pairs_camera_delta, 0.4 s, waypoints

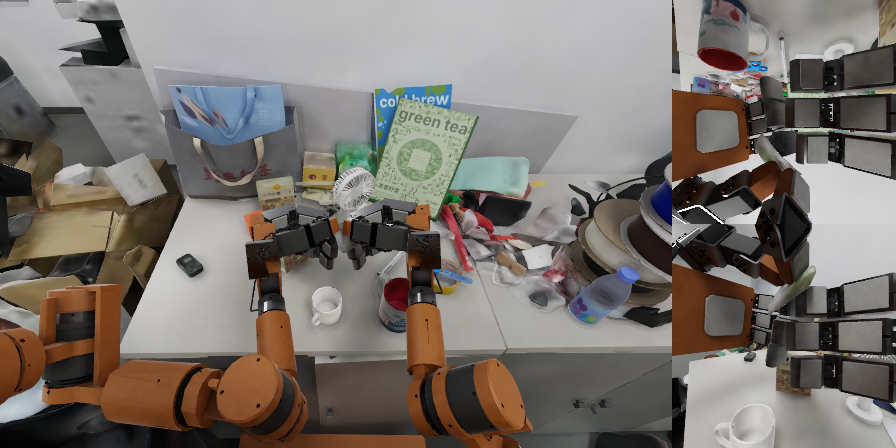R 18 6 573, -100 -3 4, -4 -14 -99, 11, tips -134 -61 123, -116 -78 115, -87 -99 113, -67 -126 102. L -1 5 576, 99 -14 5, -4 7 100, 10, tips -135 68 120, -114 86 112, -83 104 113, -61 129 102. Base. Head 0 46. Camera 656, 1 -69 -72

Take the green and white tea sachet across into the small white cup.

R: position x=+0 y=+0 z=+0 grip=-1 thumb thumb_x=+0 thumb_y=+0 thumb_z=+0 index index_x=+0 index_y=+0 index_z=+0 middle middle_x=+0 middle_y=+0 middle_z=+0 ring ring_x=+0 ring_y=+0 ring_z=+0 | L: position x=+0 y=+0 z=+1 grip=-3 index index_x=+4 index_y=-4 index_z=-1 middle middle_x=+2 middle_y=-2 middle_z=-2 ring ring_x=+2 ring_y=-2 ring_z=-2 | base forward=+0 left=+0 turn_left=+0.0 | head pan=+0.0 tilt=-0.1
